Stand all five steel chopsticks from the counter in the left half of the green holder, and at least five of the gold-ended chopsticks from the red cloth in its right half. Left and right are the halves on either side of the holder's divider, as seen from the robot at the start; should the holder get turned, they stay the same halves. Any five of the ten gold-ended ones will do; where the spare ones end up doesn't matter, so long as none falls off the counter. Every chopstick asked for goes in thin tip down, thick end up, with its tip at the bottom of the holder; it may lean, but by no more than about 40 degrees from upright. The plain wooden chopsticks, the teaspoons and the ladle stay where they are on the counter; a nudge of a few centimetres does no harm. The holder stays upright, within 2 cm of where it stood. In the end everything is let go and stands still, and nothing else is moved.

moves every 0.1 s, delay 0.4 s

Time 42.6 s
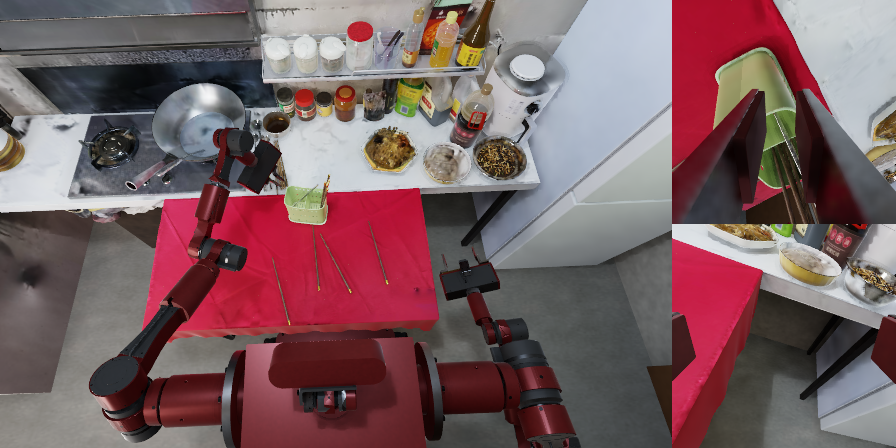C566 R596787347496540592594471517092e626781209 L444781412533594508556474579016e407733331

L476524522513521516500
L476525524514521517500
L480524523511517515500
L484524521509514512500
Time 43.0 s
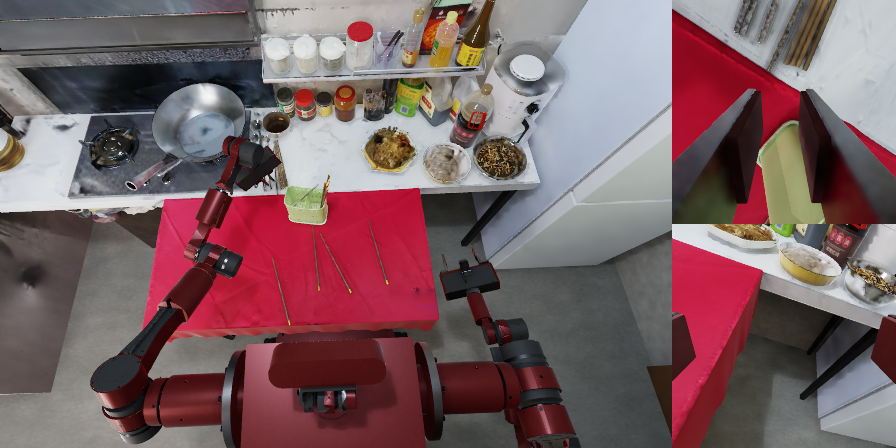C566 R596787347496540592594471517092e626781209 L433791419514597521584478549019e403737330

L492528511505509507500
L499532503502504504500
L502526498
L504520497
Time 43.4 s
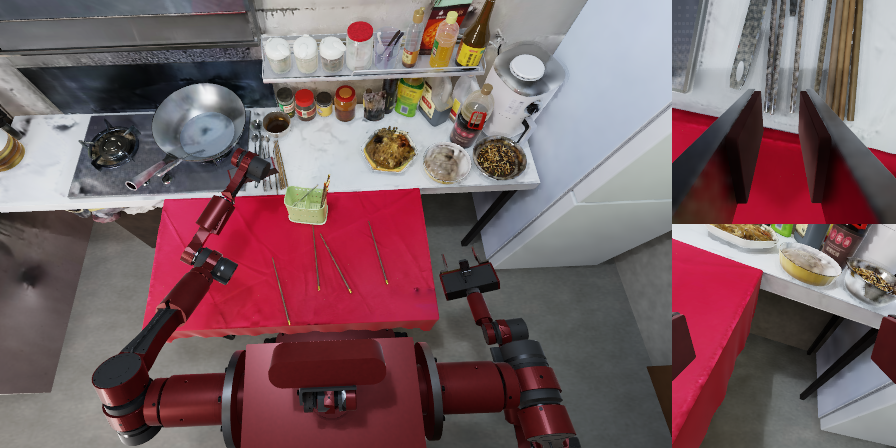C566 R596787347496540592594471517092e626781209 L423802429499593536598493521019e400741329

L501510498
L500502499
hold
hold
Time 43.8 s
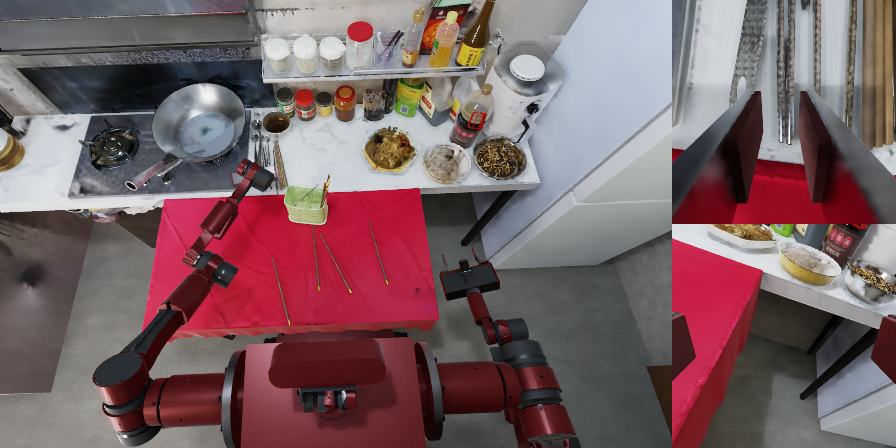C566 R596787347496540592594471517092e626781209 L423813430497593538598497517019e401743328

hold
L500507500
L500514499501501499500
L501513498
L502512497
L501507499
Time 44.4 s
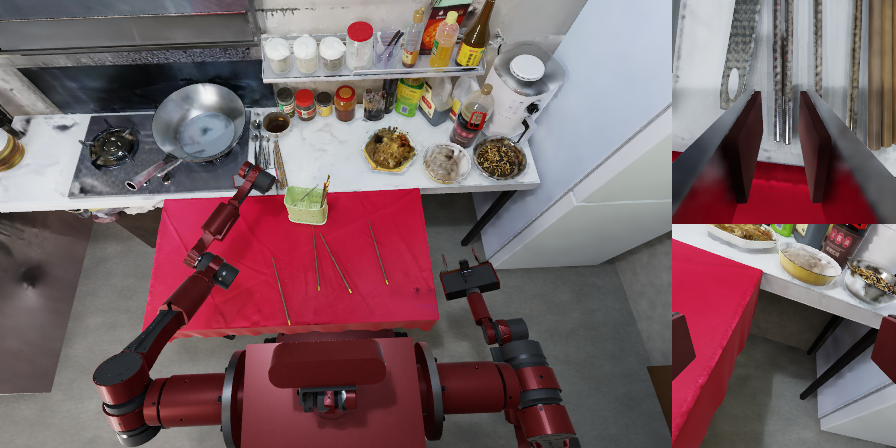C566 R596787347496540592594471517092e626781209 L423815429497593537598497518019e401744327

L500505499
L501503500500500500480
L500502500500500500480
L500501499500500500492
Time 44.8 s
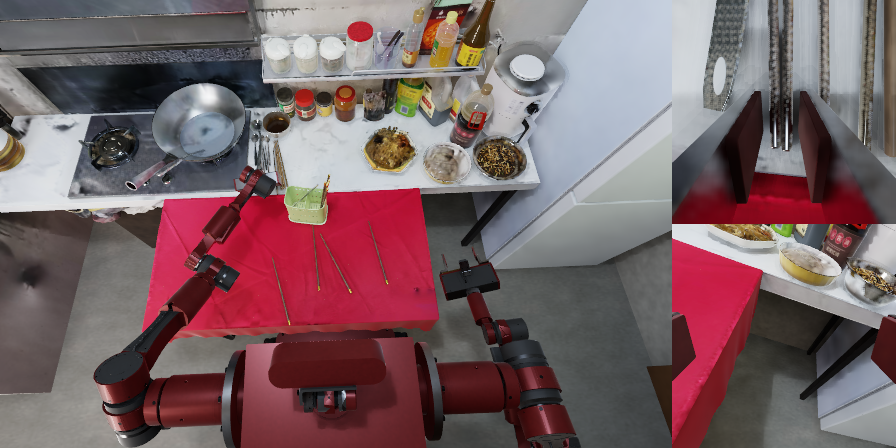C566 R596787347496540592594471517092e626781209 L423819429498592538598496517019e401746326

L501501499500500500492
L501501499500499500492
L505496498
L510491497
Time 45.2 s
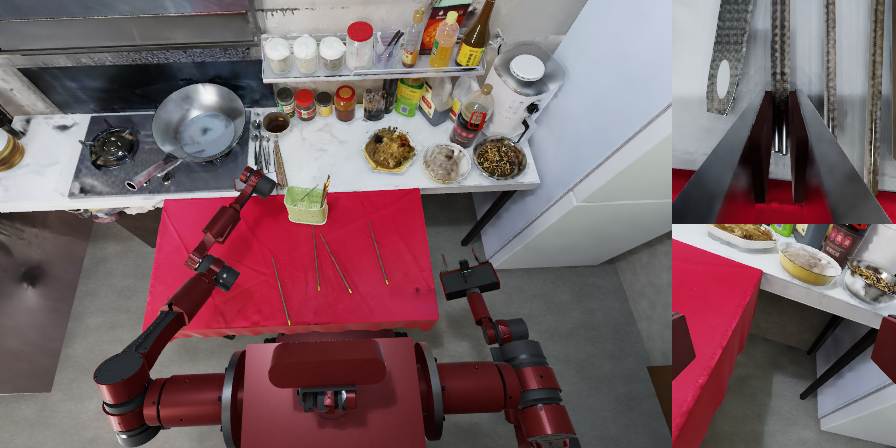C566 R596787347496540592594471517092e626781209 L423819429497592539599496516008e401746326

L513485496
L514480496
L507480497
L502481498
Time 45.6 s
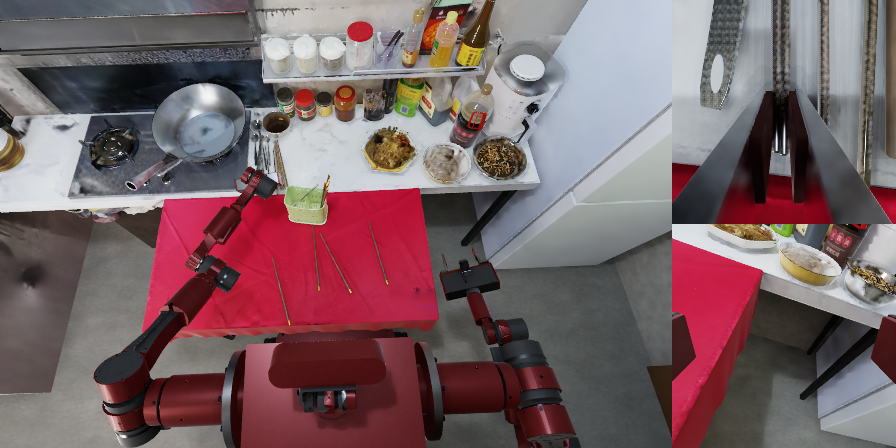C566 R596787347496540592594471517092e626781209 L425818428497592539598496517008e402746326

L499490499
L499498500
hold
hold
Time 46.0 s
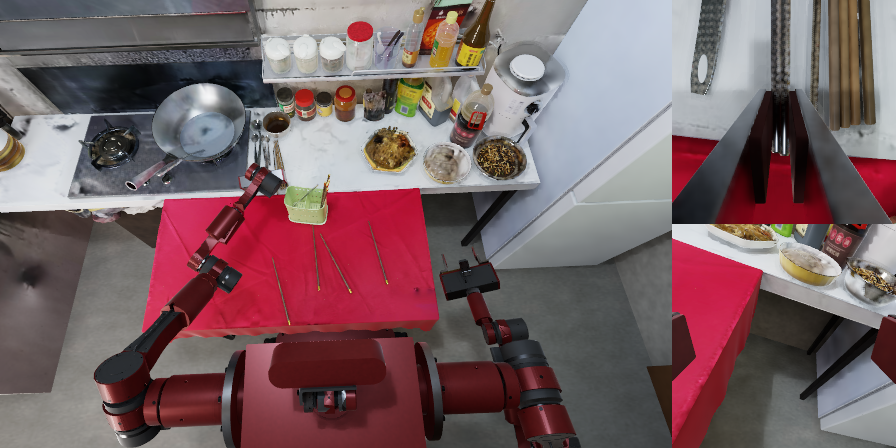C566 R596787347496540592594471517092e626781209 L430810427497592539598496517008e403746326

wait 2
L501493498
L501486496499500499492
L505475490494495495492
L509465485490491492492
L515453481488487488492
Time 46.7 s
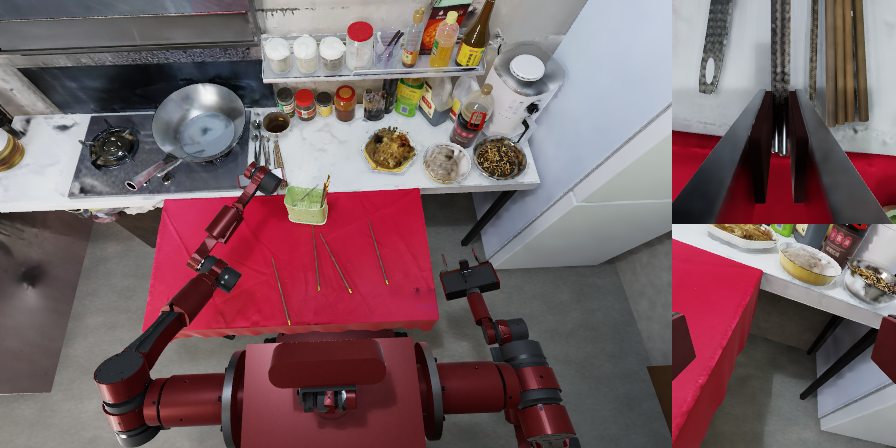C566 R596787347496540592594471517092e626781209 L429808427497592539598496517008e403745326

L518448477485483485492
L520448478485481484492
L522448480486479483492
L521450482486479483492
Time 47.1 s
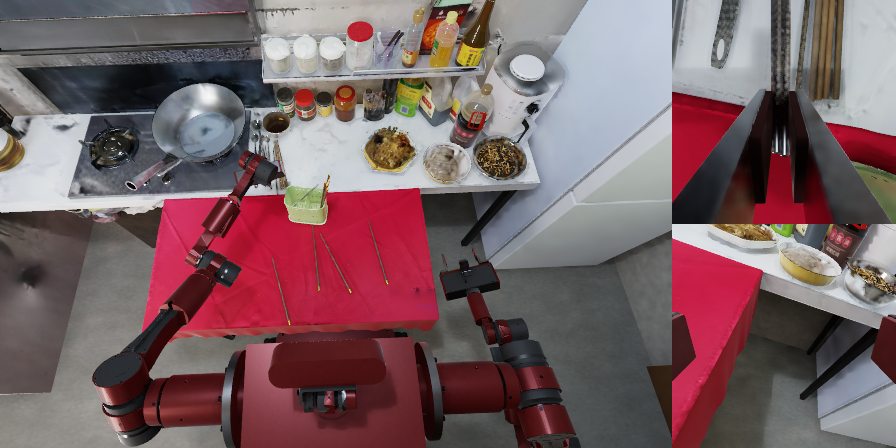C566 R596787347496540592594471517092e626781209 L433794420504596526594488531008e404739329

L521451483486480484492
L522451484486480484492
L521453486486480483492
L522453488485481483492
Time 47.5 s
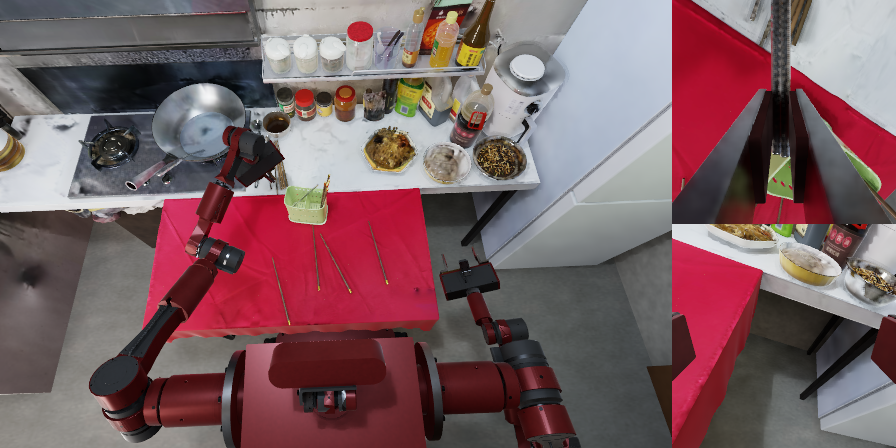C566 R596787347496540592594471517092e626781209 L442772411525596509574475563008e408728333

L522454488484482483492
L523454489484483481492
L522456490483485480492
L523461491484489479492
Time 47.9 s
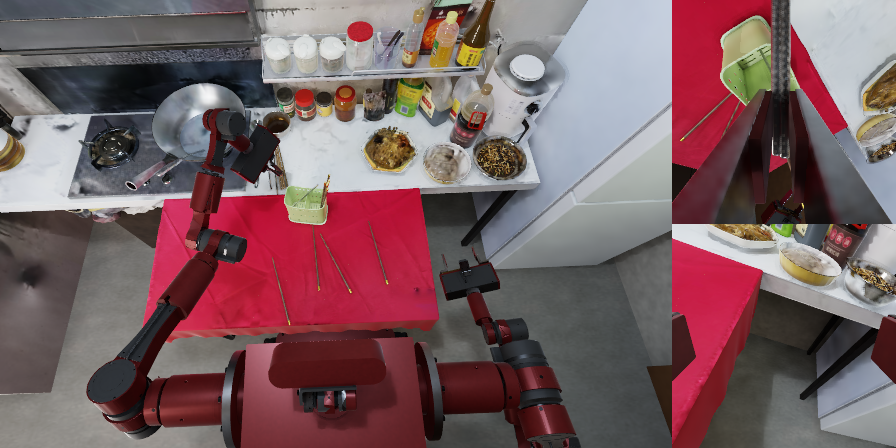C566 R596787347496540592594471517092e626781209 L452752405548588500543476587008e411720334

L522468492486492479492
L518481493489495483492e498512498
L513493495493497487492e495517497
L508512497496498494492
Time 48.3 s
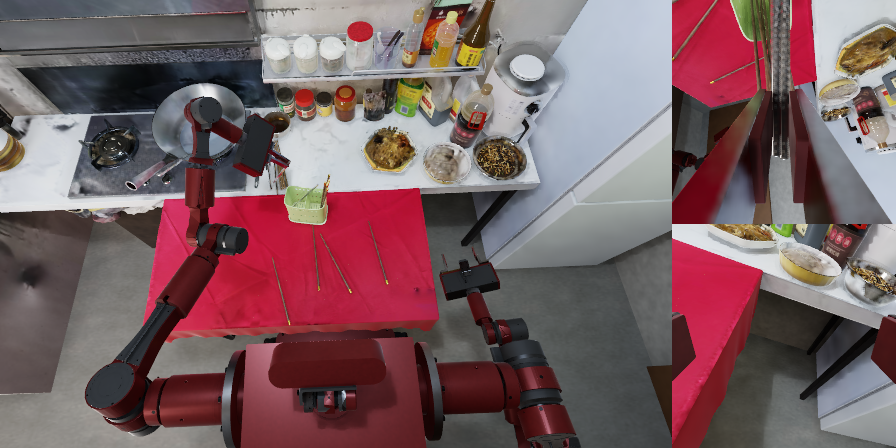C566 R596787347496540592594471517092e626781209 L462733402573568495517490598008e413716334

L506524498
L505539498500500503492
L506550498501500505492
L505549498501500506492
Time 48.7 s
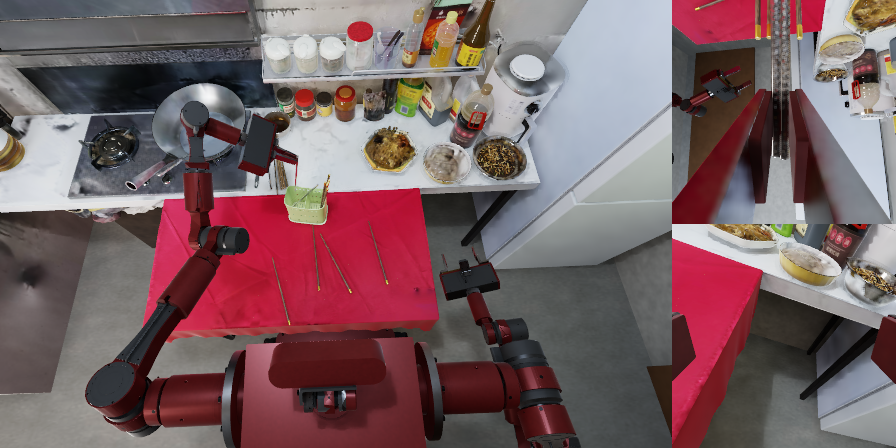C566 R596787347496540592594471517092e626781209 L468729399585552492510499599008e414721333

L505546498500500506492e497521494
L505542499500500506492e497518494
L504540499501500506492
L502530499501500505492
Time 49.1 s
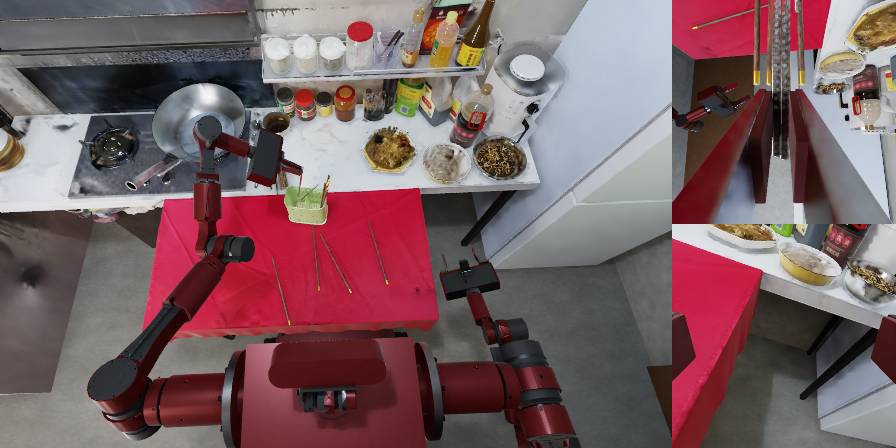C566 R596787347496540592594471517092e626781209 L470747399582557493510499599008e415729330

L501520499500500504492
L501510499
L501502500
hold
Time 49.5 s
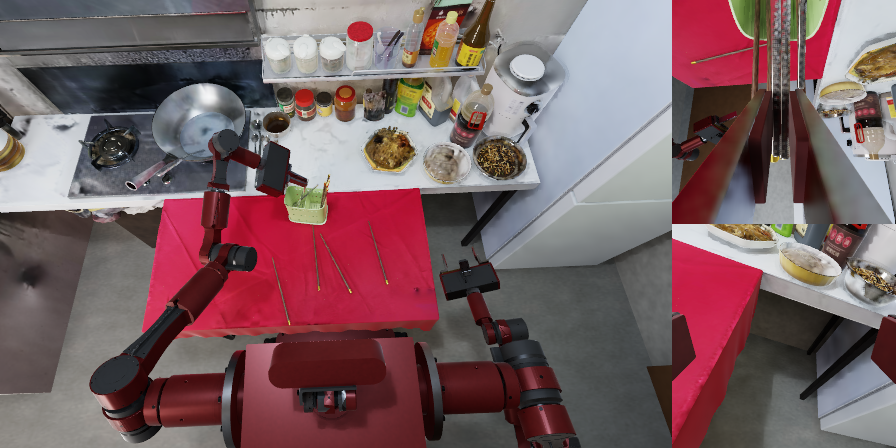C566 R596787347496540592594471517092e626781209 L472764399577564493510499599008e415736328

hold
hold
hold
L500500500500500500514
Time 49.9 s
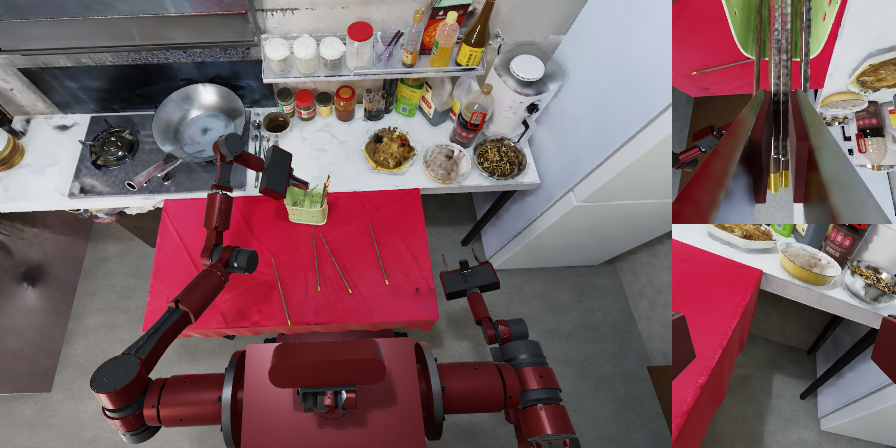C566 R596787347496540592594471517092e626781209 L472766399575565493510499600008e416737327

L500500500500500500512
hold
hold
hold
hold
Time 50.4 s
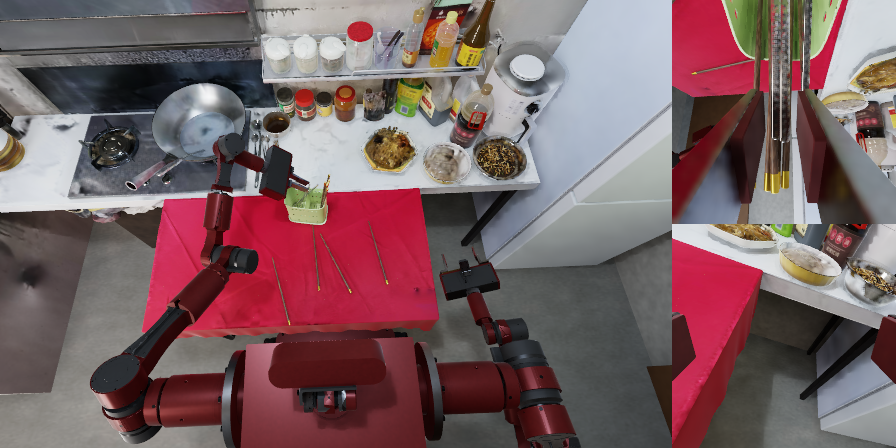C566 R596787347496540592594471517092e626781209 L472766399575565493510499600021e416737327

L496494500
L491489501
L486487503501501501500
L482487504502502503500
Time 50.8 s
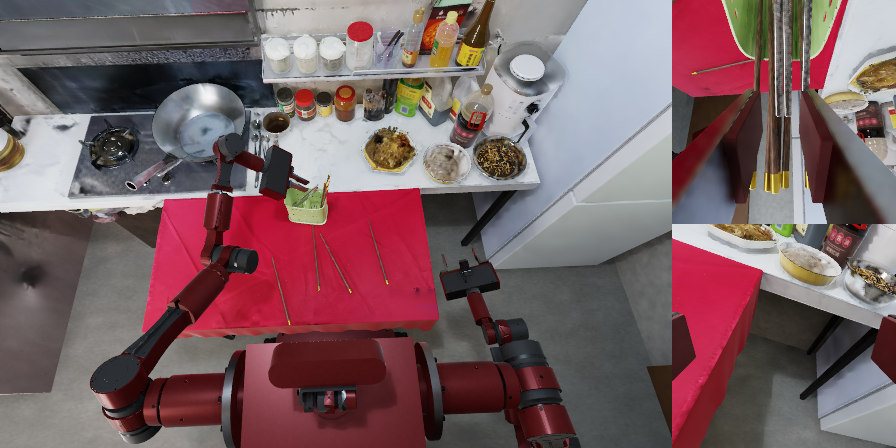C566 R596787347496540592594471517092e626781209 L472766399575565493510499600020e415736328

L480501507506504509500
L479515510509506513500
L475523513512509517500
L470527516516512520500
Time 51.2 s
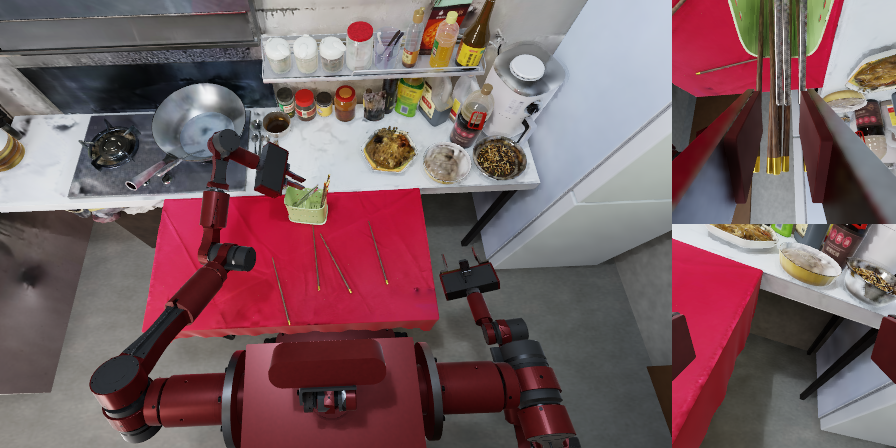C566 R596787347496540592594471517092e626781209 L467761399574567493512498599020e413734329

L470527518517515519500
L471526518517517518500
L473525519517518517500
L475526520517519516500
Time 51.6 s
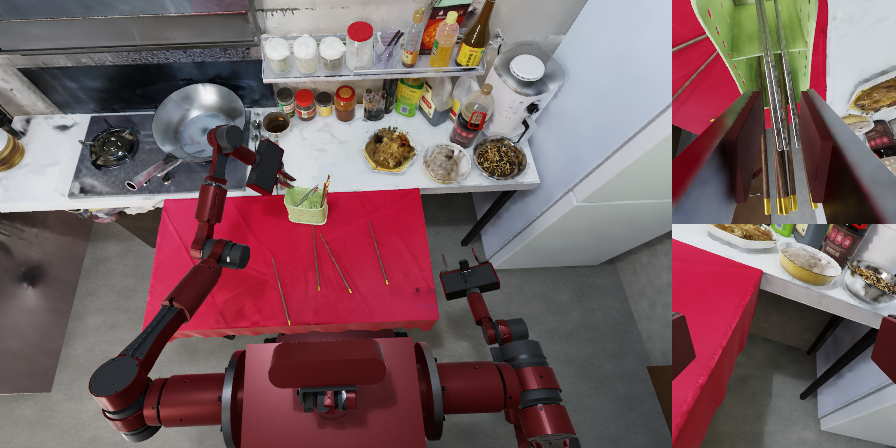C566 R596787347496540592594471517092e626781209 L456770404554584498528485595020e409732331

L477525521516520515495
L478525521515521516495
L478525523515521516500
L480526524515521515500
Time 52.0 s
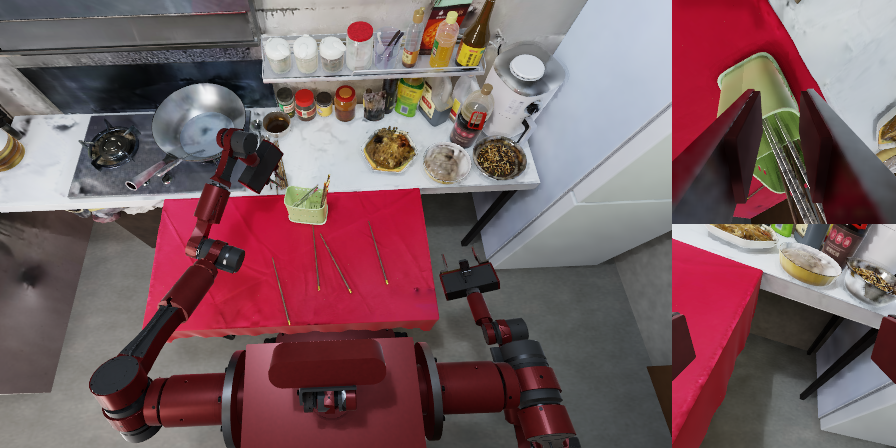C566 R596787347496540592594471517092e626781209 L444781412531595510558473577020e405733331

L481527525515520515500
L482527525516520515500
L487524521514516512500
L490522516510512509500
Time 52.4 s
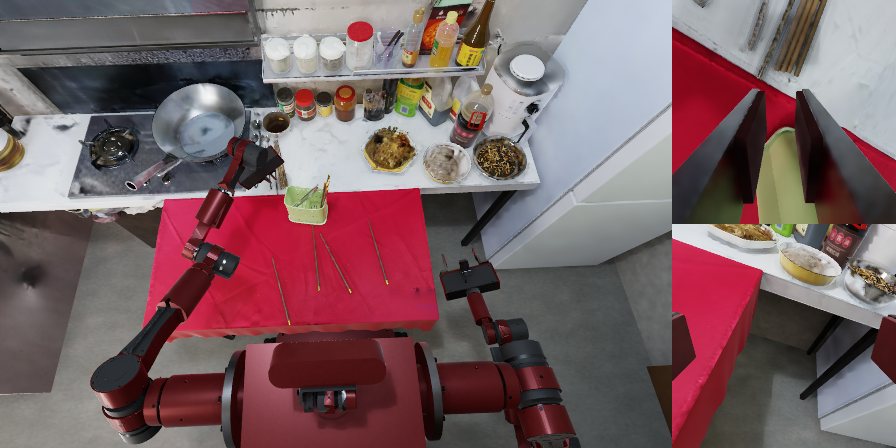C566 R596787347496540592594471517092e626781209 L435792422513596525585476547015e402737330

L496526508506507505500
L501531500503502502500
L503527497
L503519497
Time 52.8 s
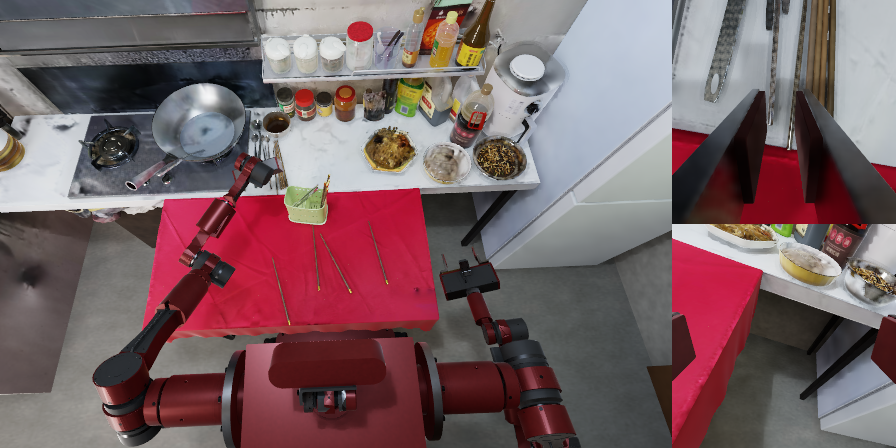C566 R596787347496540592594471517092e626781209 L429802431503590542597487520015e398743327

L502510498
L500503499
hold
hold
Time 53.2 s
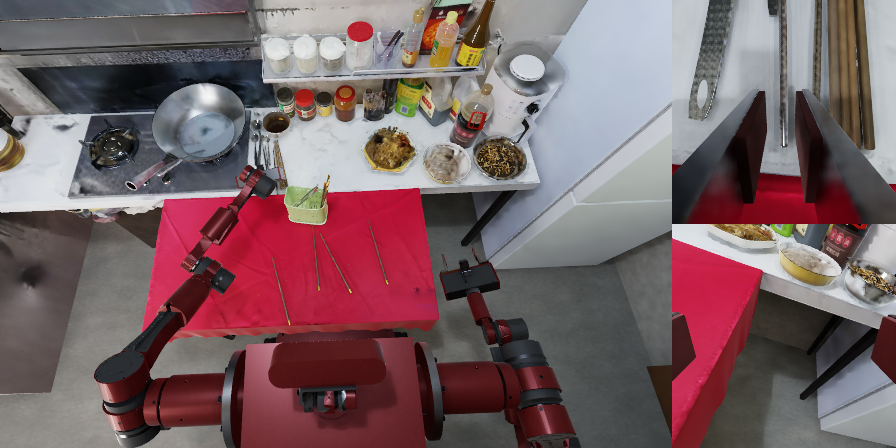C566 R596787347496540592594471517092e626781209 L428814431502589545598489518015e398747325

hold
L501504499
L501509499
L501511499
L502510499
L502507499
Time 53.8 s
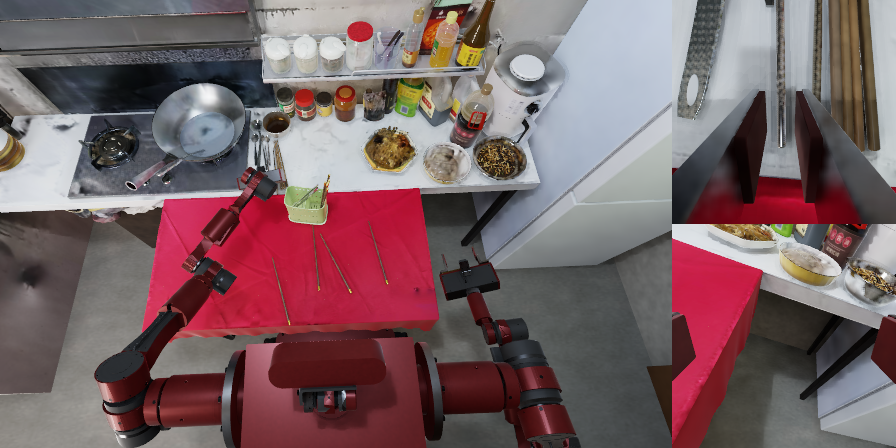C566 R596787347496540592594471517092e626781209 L429815431502589545598489517015e399748325

L501505499
L500503499501500500485
L500501499501500500485
hold
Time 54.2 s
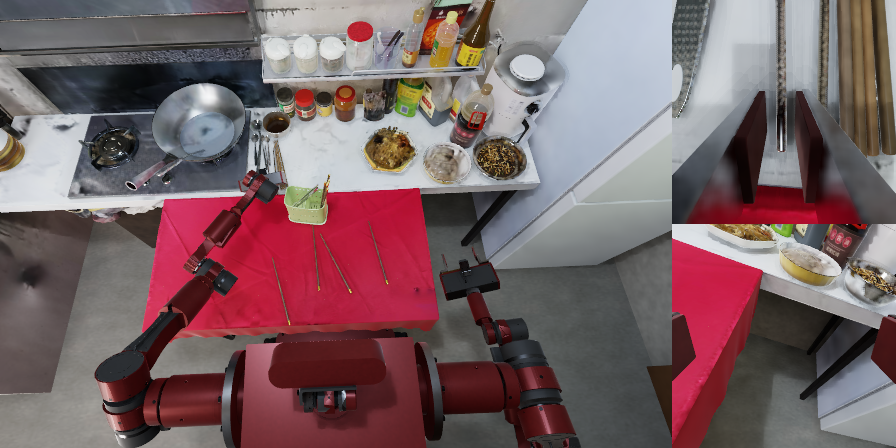C566 R596787347496540592594471517092e626781209 L429819431502589545598489518015e399749324

hold
hold
L500495499
L500490499
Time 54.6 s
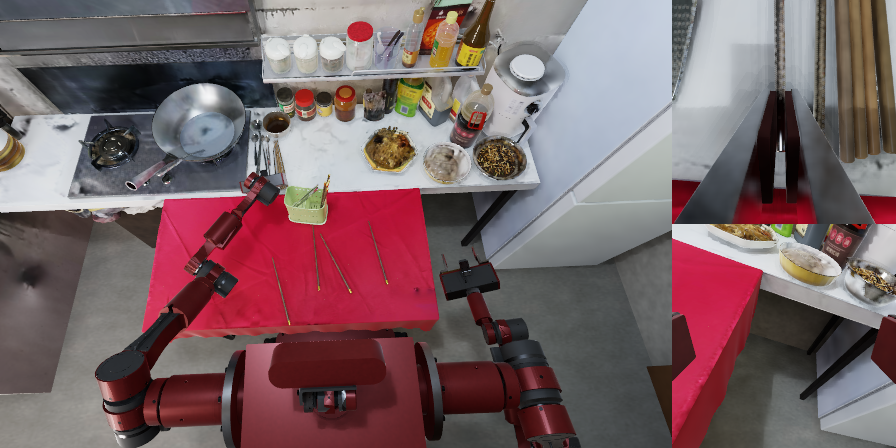C566 R596787347496540592594471517092e626781209 L430819431502589546598489517004e399750324

L499483498
L498477497
L498481498
L498486499
L499493499
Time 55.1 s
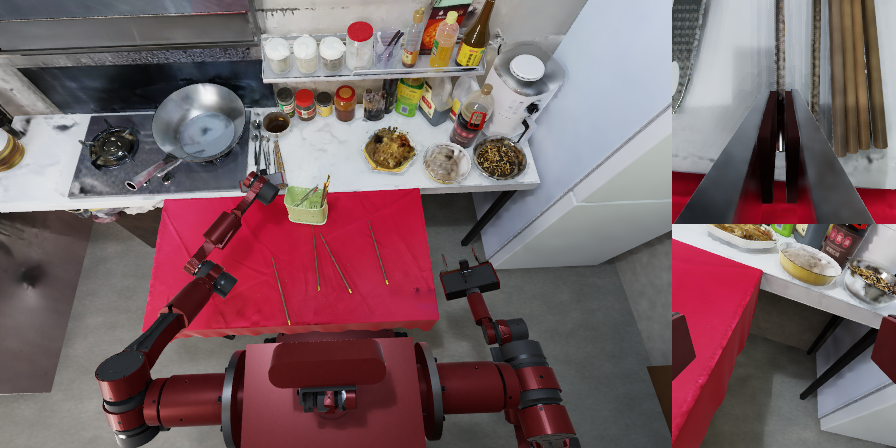C566 R596787347496540592594471517092e626781209 L430815430502589546598489517004e398750324

hold
hold
hold
hold
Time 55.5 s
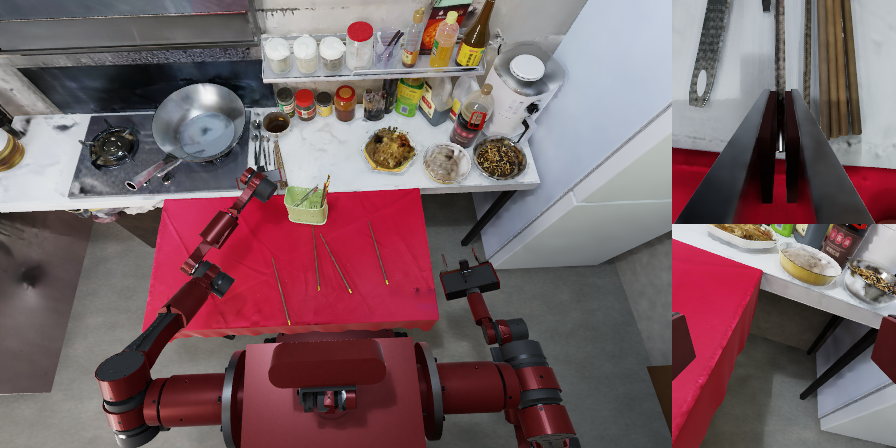C566 R596787347496540592594471517092e626781209 L430809429502589546598489517004e397750324

L501493498499499500496
L502486497
L506474492494496496496
L508465485490492493496
L513453481486487490496
L518448477483483486496
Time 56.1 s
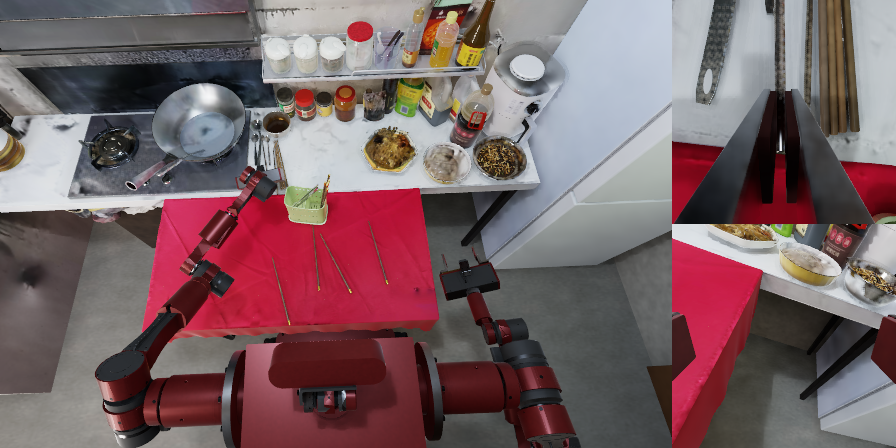C566 R596787347496540592594471517092e626781209 L430806428501589545598490518004e397748325

L520446478484482485496
L521447478484481485496
L522449480484480485496
L521451482484480485496
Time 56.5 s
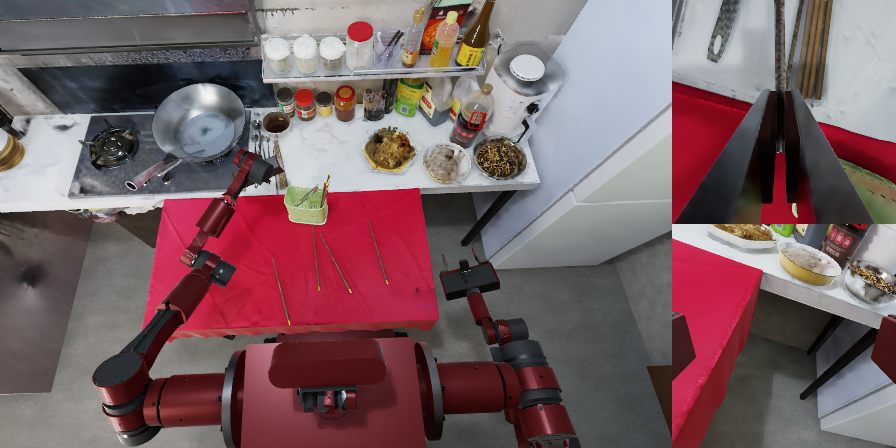C566 R596787347496540592594471517092e626781209 L435788420510596527589480540004e400739329

L521451483485480485496
L521451483485480484496
L522453484485481484496
L522454485485481483496
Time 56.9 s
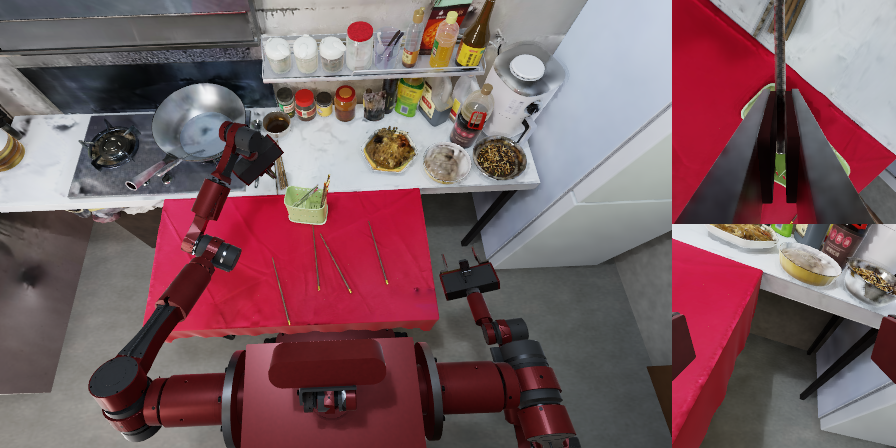C566 R596787347496540592594471517092e626781209 L444767411527596509566475570004e406726334

L522455485485482482496
L522457485485484481497
L523464486486486480497
L523471486487488480497
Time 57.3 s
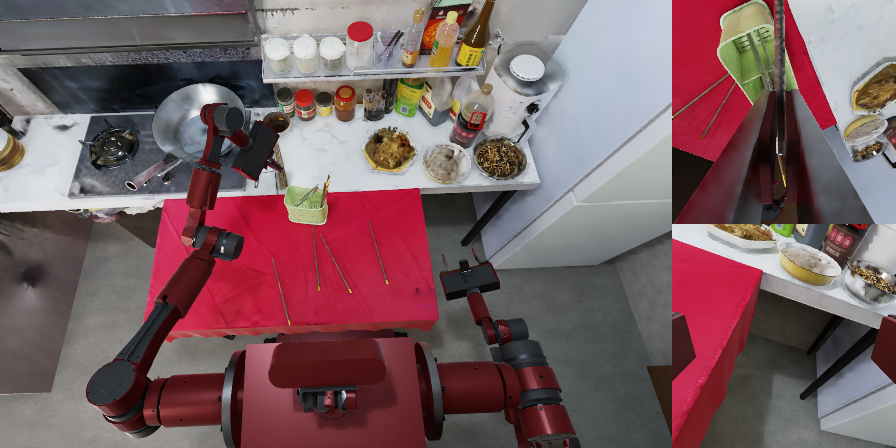C566 R596787347496540592594471517092e626781209 L454746404550586500534480592004e410718335

L517484488491493483497
L513495491494496487497
L509511494497497494497
L506524496e498524493
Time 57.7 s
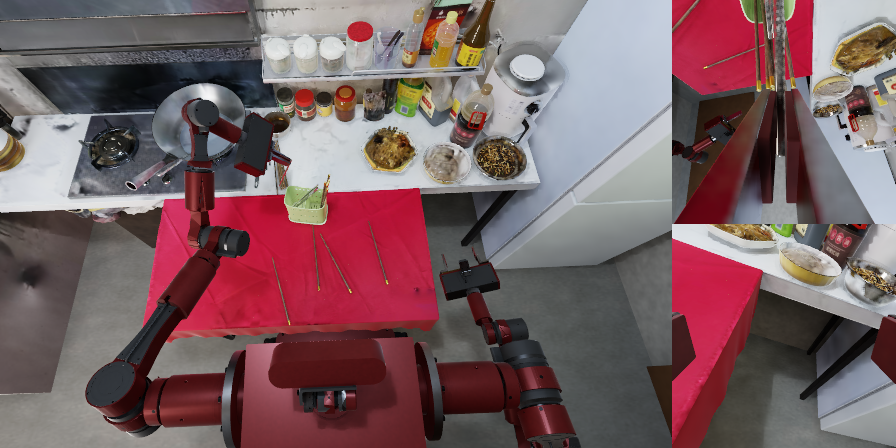C566 R596787347496540592594471517092e626781209 L464729399574567498508494599004e414720333

L505540497500500504497e497528491
L505551497501500506497
L505551497501500506497
L505546497500500506497
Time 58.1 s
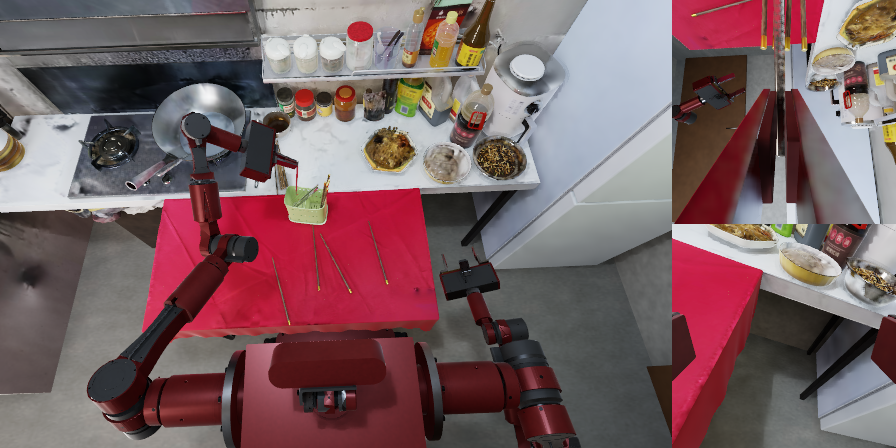C566 R596787347496540592594471517092e626781209 L468732396582557498504498600004e418728330

L505542498500500506497
L504540498501500506497
L503529499501500505497
L502521499500500504497
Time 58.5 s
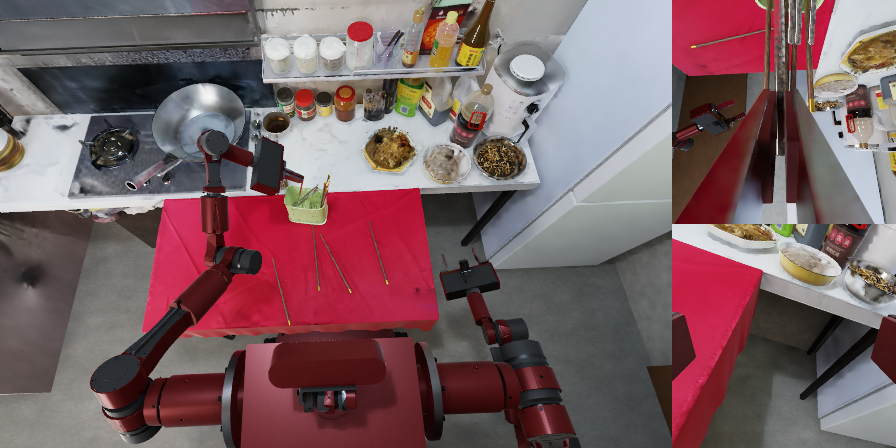C566 R596787347496540592594471517092e626781209 L470752395576565499504498600004e419739326

L501510499
L501502500
hold
hold
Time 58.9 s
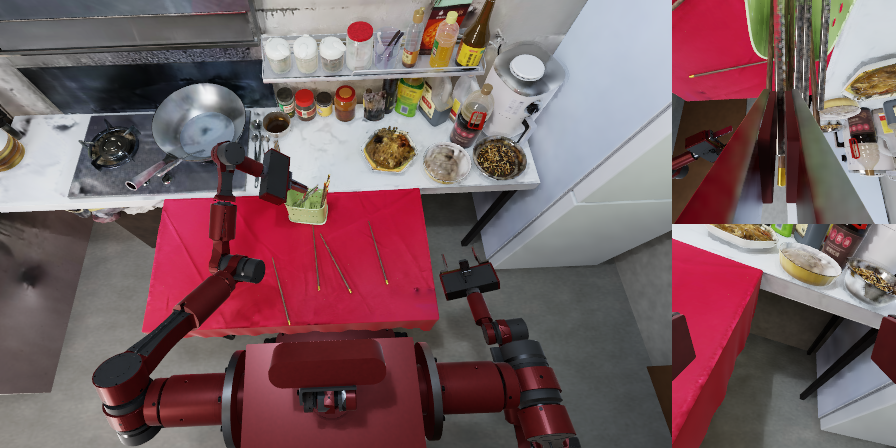C566 R596787347496540592594471517092e626781209 L471765395571570499504497600004e420744323

hold
hold
L500500500500500500514
L500500500500500500512
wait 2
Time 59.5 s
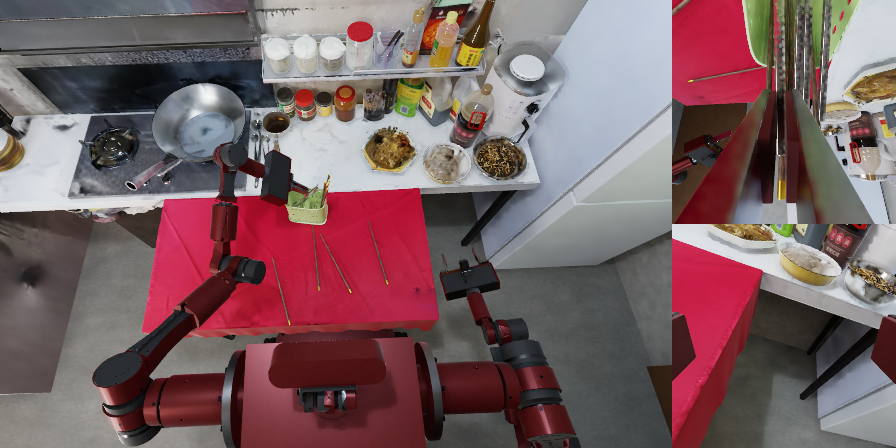C566 R596787347496540592594471517092e626781209 L471766395571570499504498600004e420744323

hold
hold
L496494500
L492489500
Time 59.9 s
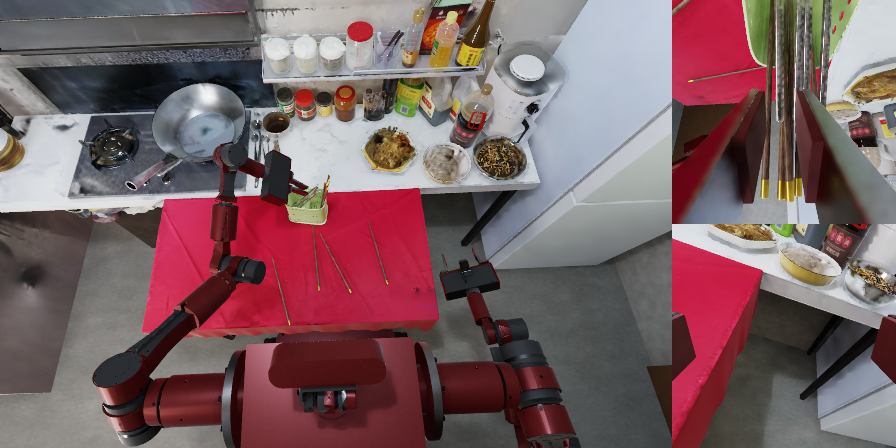C566 R596787347496540592594471517092e626781209 L471766395571570499504498600016e420744323

L487486502501501501500
L484485503501501502500
L483497507504504507500
L483510511507507511500
L477519516510511515500
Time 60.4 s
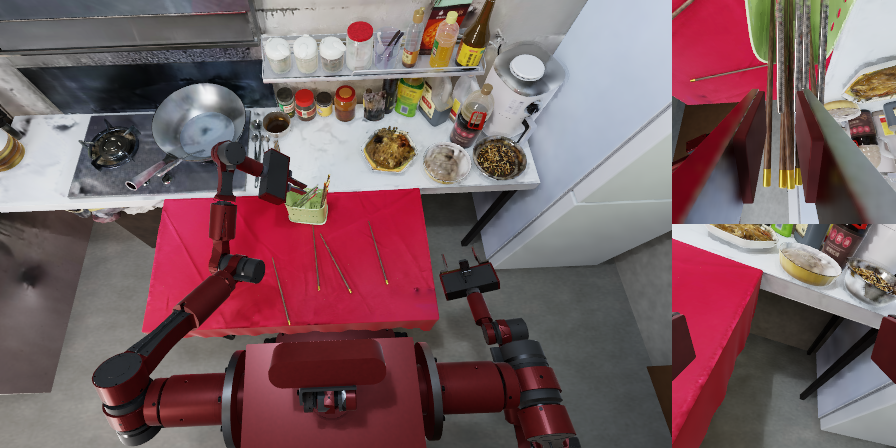C566 R596787347496540592594471517092e626781209 L469763395570571499505497600016e418742324

L473523520513515518500
L472523521514517518500
L473522521515519516500
L474522522515520516500
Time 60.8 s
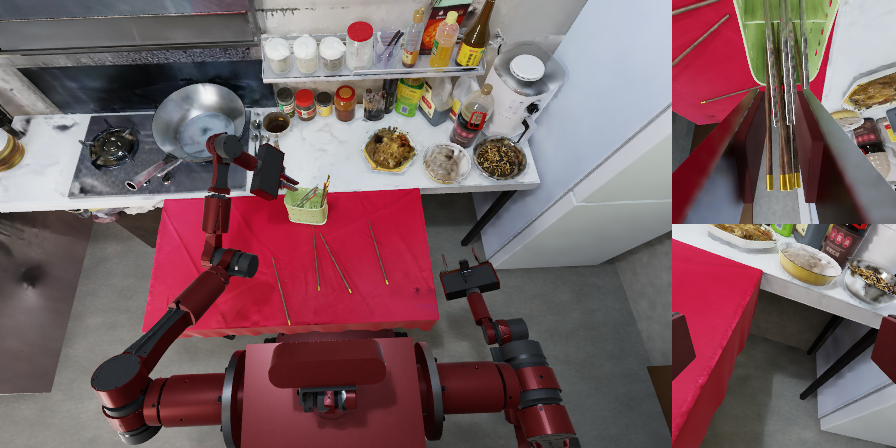C566 R596787347496540592594471517092e626781209 L461766399559581499517489598016e413738328

L477521521515520514500
L479522520515521513500
L481524520514521513500
L484525519513521513500
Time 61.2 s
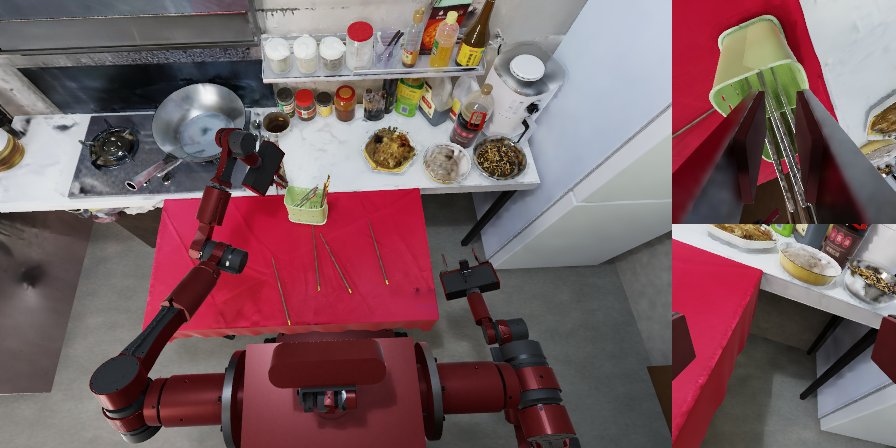C566 R596787347496540592594471517092e626781209 L449776407536593505549477584016e407733331

L485525520513522512500
L487528521513523512500
L488531522513523513500
L492531521510519511500
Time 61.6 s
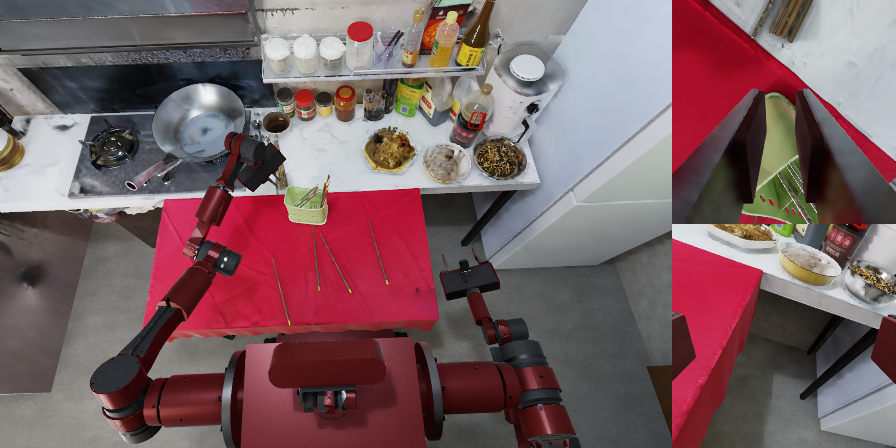C566 R596787347496540592594471517092e626781209 L441786416519597517578474557016e403734331

L494530519506516509500
L499531511503509506500
L504532502502503502500
L504526498
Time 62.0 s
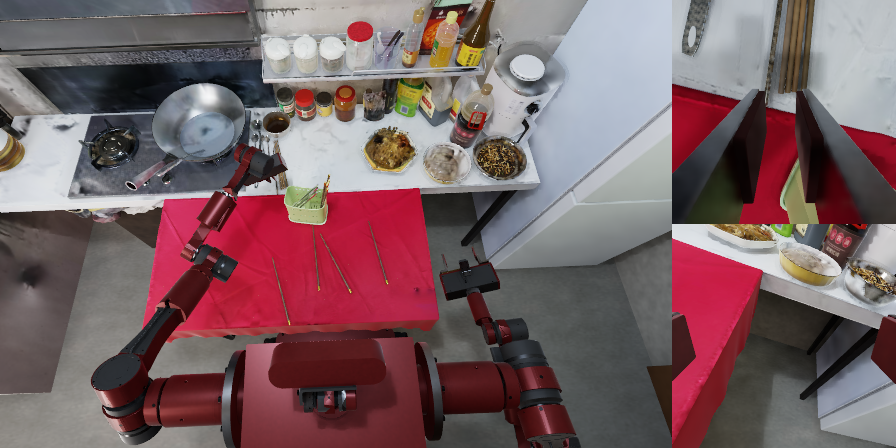C566 R596787347496540592594471517092e626781209 L435799425509595530596484523016e402737330

L503519497
L502509498
hold
hold
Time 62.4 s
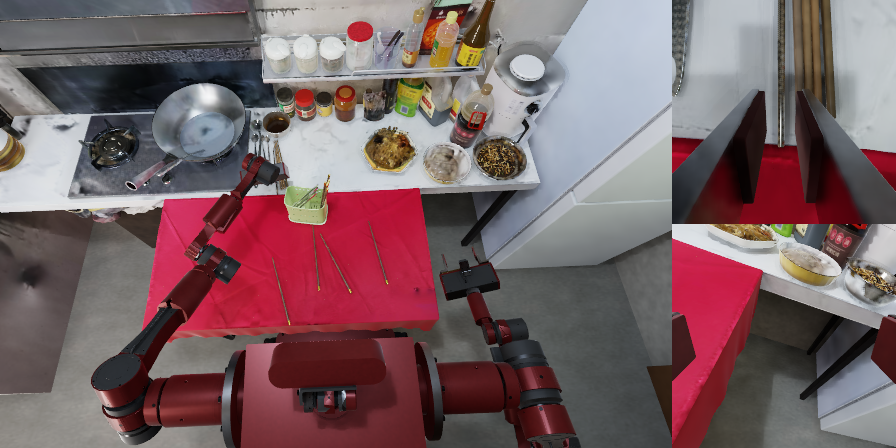C566 R596787347496540592594471517092e626781209 L434812427506595532598489515016e404737330

hold
L498507500500501501500
L497513499
L499512499
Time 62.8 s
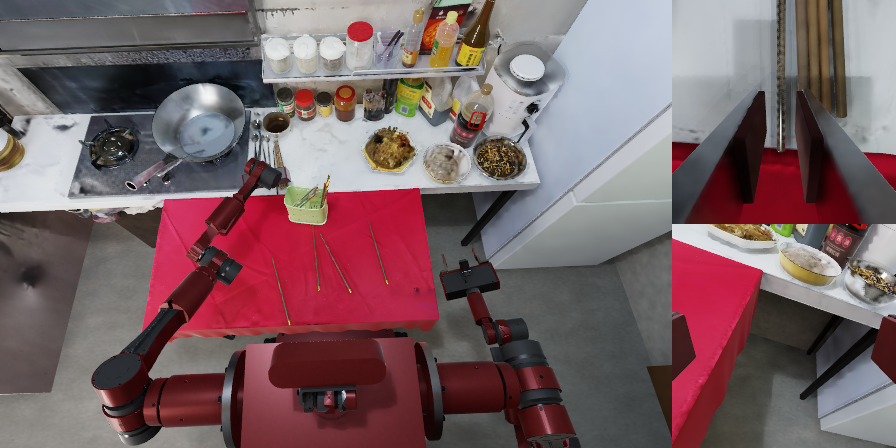C566 R596787347496540592594471517092e626781209 L435814428506594532598489514016e405738330

L501510499
L502507499
L501505499
L501502499500500500484
L500501500500500500484
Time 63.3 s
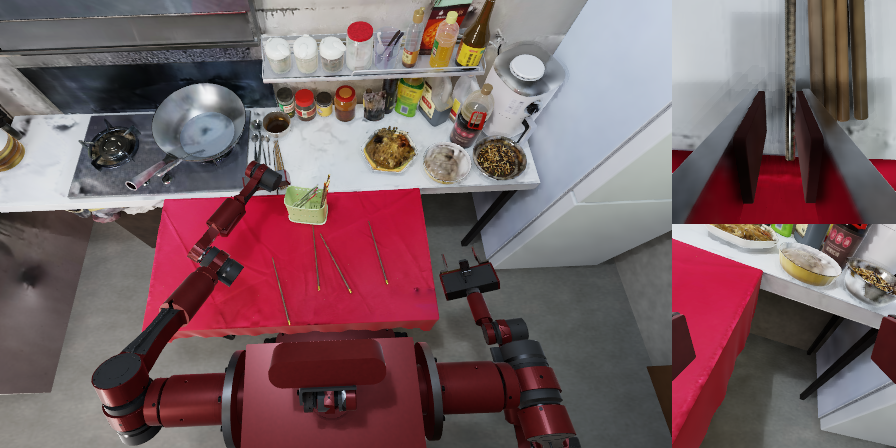C566 R596787347496540592594471517092e626781209 L435819427506594532598489514016e406738330

L500500500
hold
hold
L500495499
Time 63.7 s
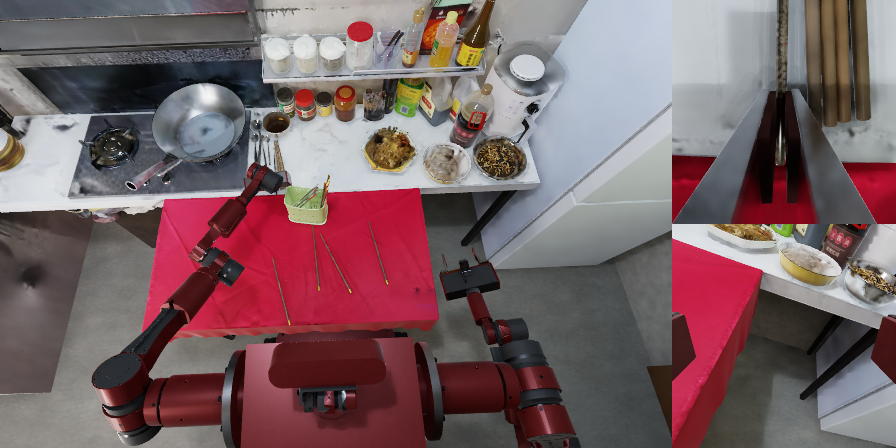C566 R596787347496540592594471517092e626781209 L435819428506594533599490513004e406739329

L500490498
L498483497
L497477497
L497482498
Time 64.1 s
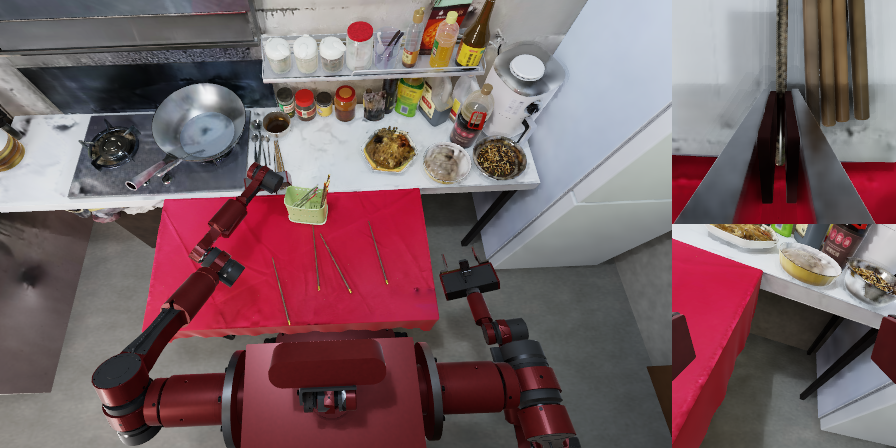C566 R596787347496540592594471517092e626781209 L436819427506594533599490513004e406739329

L498487499
L499493499
hold
hold
